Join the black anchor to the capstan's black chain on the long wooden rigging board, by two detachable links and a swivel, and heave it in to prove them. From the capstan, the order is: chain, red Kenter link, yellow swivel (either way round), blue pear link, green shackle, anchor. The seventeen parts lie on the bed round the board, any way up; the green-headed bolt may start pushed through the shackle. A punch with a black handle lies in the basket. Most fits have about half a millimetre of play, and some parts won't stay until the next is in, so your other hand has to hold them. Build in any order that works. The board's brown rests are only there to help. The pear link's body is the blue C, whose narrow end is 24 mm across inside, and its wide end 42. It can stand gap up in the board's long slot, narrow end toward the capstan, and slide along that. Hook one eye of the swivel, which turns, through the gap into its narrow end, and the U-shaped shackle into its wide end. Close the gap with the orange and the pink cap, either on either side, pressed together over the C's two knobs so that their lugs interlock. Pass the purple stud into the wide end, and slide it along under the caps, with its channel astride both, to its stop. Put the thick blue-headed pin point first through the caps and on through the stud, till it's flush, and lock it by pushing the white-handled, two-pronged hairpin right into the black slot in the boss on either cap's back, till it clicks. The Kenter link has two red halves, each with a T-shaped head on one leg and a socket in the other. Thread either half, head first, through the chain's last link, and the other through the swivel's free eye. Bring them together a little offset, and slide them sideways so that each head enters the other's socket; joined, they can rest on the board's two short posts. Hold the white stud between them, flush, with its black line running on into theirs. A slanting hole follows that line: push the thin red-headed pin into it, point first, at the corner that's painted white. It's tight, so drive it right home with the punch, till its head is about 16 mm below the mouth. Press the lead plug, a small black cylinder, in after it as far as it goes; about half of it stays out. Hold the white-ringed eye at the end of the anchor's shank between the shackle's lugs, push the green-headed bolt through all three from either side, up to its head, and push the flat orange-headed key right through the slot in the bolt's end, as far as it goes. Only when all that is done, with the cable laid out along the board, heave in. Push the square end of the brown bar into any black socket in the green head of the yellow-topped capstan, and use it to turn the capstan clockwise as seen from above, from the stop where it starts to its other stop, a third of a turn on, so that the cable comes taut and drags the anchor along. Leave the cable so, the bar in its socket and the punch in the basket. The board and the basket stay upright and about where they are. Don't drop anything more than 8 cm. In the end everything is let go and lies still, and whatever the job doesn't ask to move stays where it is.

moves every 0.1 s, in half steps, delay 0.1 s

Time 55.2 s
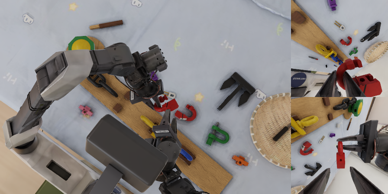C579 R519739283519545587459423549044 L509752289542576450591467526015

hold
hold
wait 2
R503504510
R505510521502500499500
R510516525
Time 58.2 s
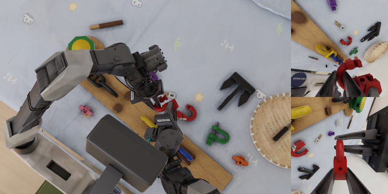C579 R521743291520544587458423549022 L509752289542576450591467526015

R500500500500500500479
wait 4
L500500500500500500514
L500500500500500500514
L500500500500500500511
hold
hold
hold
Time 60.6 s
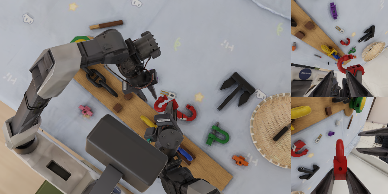C579 R521743291520544587458423549022 L504742295541576450591467526028

R504500492499504518490 L500484497513514491500
R507498492497506530490 L502480493518520484500
R511496492497508537490 L504480492521524482500
R514494492495510544490 L506478491527528476500
R515492489492514550490 L507478490532534472500
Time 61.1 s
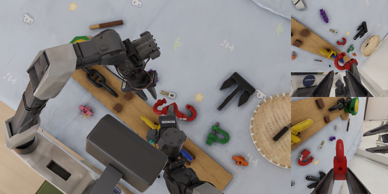C579 R521747288510554583483418555022 L505738295544578455587451501028

R516492488490518554490 L506480488536538471500
R517492490488522558490 L509480489539540469500
R519492489484524559490 L509482486542542469500
R517492490482526557490 L509482486542542469500
R517492490481528556490 L509484486540542471500
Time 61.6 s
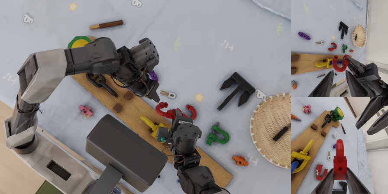C579 R524749284493568573537434566022 L507734293552579467562439450028

R515494489479528553490 L508488487542540472500
R516496491476530552490 L509490486546540474500
R514498492476530552490 L509490486546540474500
R516500491474532549490 L512492486546540474500
R515502489471534548490 L511494487547538476500
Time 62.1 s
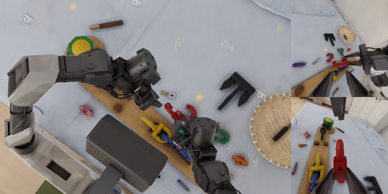C579 R526749280476576560577478559022 L511731291561576479521459411028

R511500492470534547490 L511496485548538477500
R511504492469534545490 L511498485549538479500
R511504495471532541490 L512500486550536481500
R512506493473530537490 L514502485550534481500
R509504496476524532490 L514504485550534481500
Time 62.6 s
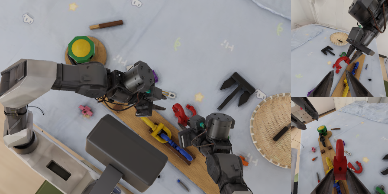C579 R528750277460578548591527532022 L515731289571570492483505402028

R506504495479522525490 L514508485553534484500
R506502498484518519490 L514512485555532484500
R503500498487512517490 L515514484555530484500
R503500500494506509490 L515518484555528487500
R502500503 L517520483556528489500
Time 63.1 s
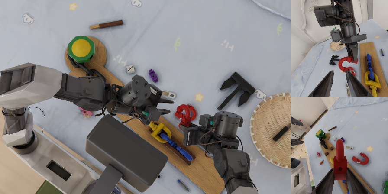C579 R530751276453577543588545516022 L520732287582557505461562431028

L517526483554524493500
L515530484548520495500
L514530485542518497500
L513532488536514498500
L512532489527510500500
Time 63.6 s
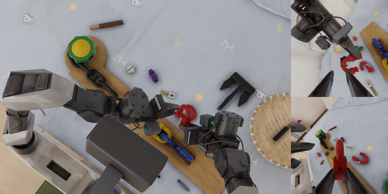C579 R530751276453577543588545516022 L523735285586549513458584467028

L510534490520506500500
L504524492510504500500
L500518493
L499508496
L499506498
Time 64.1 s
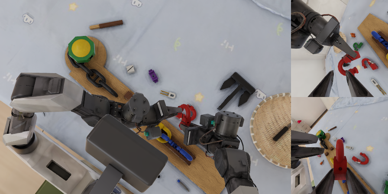C579 R530751276453577543588545516022 L525739284587547515458587475028

L499506498
L499506496
L500504497
L499504498
hold
hold
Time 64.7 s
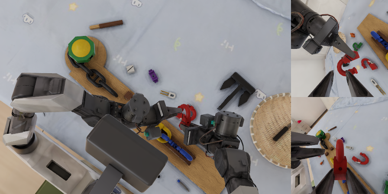C579 R530751276453577543588545516022 L525740284587547515457587475028

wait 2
L514504505
L526508508502498499500
L531512509
L526512508
L521510509
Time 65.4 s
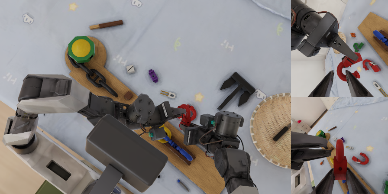C579 R530751276453577543588545516022 L530742284587547515457587476028

L515506507
L514506505
L514506505
L514508505
L514508505
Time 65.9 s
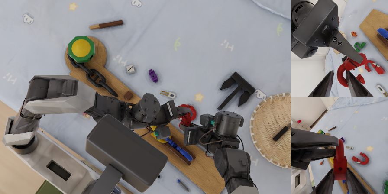C579 R530751276453577543588545516022 L532743285587547515457587476028

L511506505
L508502504
L504500505
L502498503
L502498503
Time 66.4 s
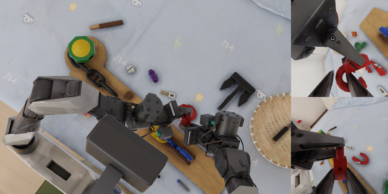C579 R530751276453577543588545516022 L534744285587546515458587476028

L502498503
hold
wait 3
L498502504
L496504505500500497500
L498504504
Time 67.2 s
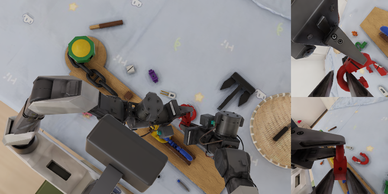C579 R530751276453577543588545516022 L534743286588545515459588476028

L498504501
hold
hold
hold
L497502500500500500472
L497502500500500500472
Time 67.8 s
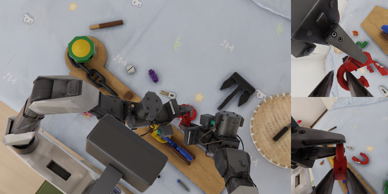C579 R530751276453577544588545516022 L534744286588545516459588476016

L500498500500500500485
L500498500500500500485
L500498500500500500485
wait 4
R500500500500502500514
R500500500500502500514
R500498500500500500511
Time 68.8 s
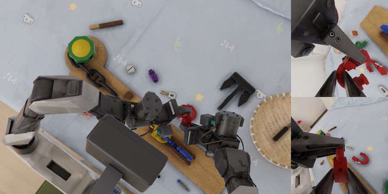C579 R530751276453576544588545515034 L533744286588546515458588477015

hold
hold
hold
hold
R505488494
R513476488
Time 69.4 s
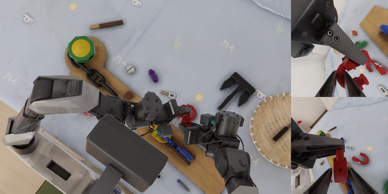C579 R530751275453577543588546515035 L533744286588546515458588477015

R524460485
R529452482
R527456483
R522462486
R512478493
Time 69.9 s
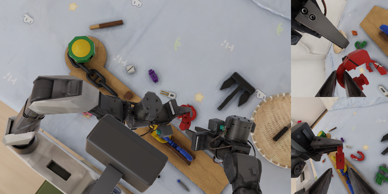C579 R535743271453577543588546515035 L533744286588546515458588477015

R507490500
R503496500
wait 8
R512504489496506495500 L491504509492494503490
R524510475494512492500 L485510516485488506490
R538516457489520485500 L475514530479484508490
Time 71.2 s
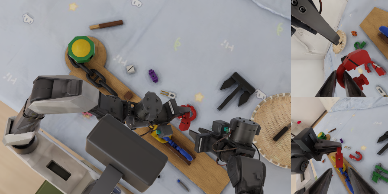C579 R538742269456579544589543511035 L532746287586549515457585470015

R548518447487526479500 L469516540474478509490
R562520432487534475500 L463518552468470511490
R571522421486540473500 L458522555462466513490
R574522414484542472500 L453526561459460512490
R574520414483540470500 L450526567457454512490
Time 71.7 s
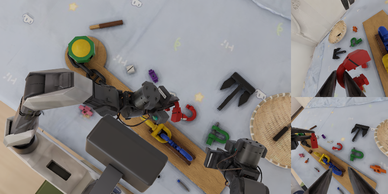C579 R554748252489591541595521478035 L522754298574564520462564433015

R563518424485536476500 L450528567458452513490
R553516437487532479500 L451528568461450514490
R542514452490524483500 L451530565462448513490
R530512463493516488500 L451532565462448513490
R516508478498510494500 L452532563464446512490
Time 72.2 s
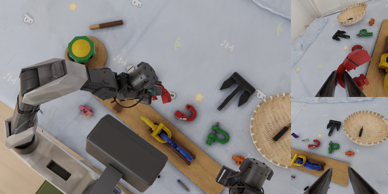C579 R567751239514594531589501454035 L509762313555581521496528404015

R505506489 L453534564467444512490
R500504497 L452538560468444514490
R499504498 L452538560469442512490
R499504498 L454536559471442511490
R499504498 L454538559472442513490
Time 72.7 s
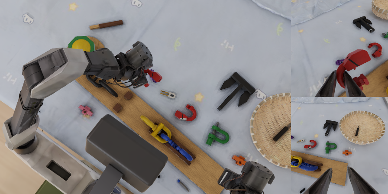C579 R568752238516594531588501453035 L496772328533593518550499413015

R499504498 L454538559474440512490
L454538559475438513490
L452538557476438515490
L455538557478438514490
L456540555479440513490
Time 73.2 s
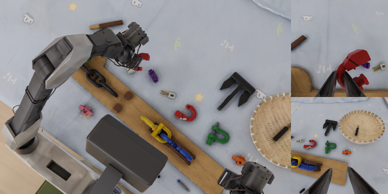C579 R568752237516594530588501452035 L484780342514599510589491456015

L456538555481442514490
L460534547485448513490
L466532542488452511490
L474528532489464508490
L478526528490472507490
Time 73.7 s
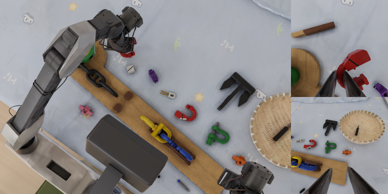C579 R568752237516594531588501452035 L476786351503600502600497495015

L488536514496484505490
L496546505
L496548498
L495546496
L498528497
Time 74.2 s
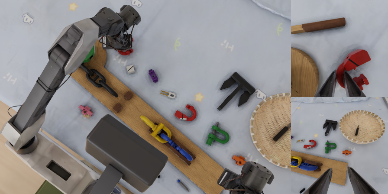C579 R568752237516594531588501452035 L475795353502600500600498503015

L499512498
hold
L499504498
L499504498
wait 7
L500502500498502501514
L500502500498500501514
L499502498500500500511
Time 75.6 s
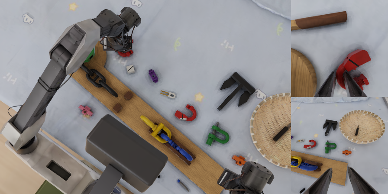C579 R568752237516594531588501452035 L475796353501600500600499502027

hold
L496498498
hold
hold
L500480497
L503464498
